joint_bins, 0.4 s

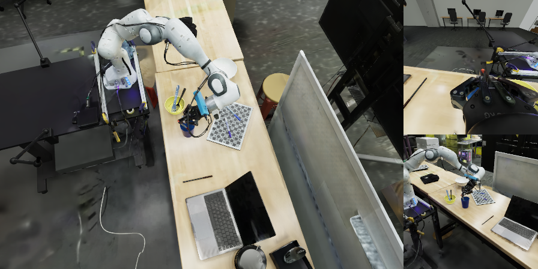R joints -27 51 -30 -73 -26 79 -54, 540 245 142, 1 -90 -43, -100 -2 4, 8. Camera 1258 150 1371, -44 13 -89, 28 96 0

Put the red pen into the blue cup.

127 130 129 128 129 130 130 0
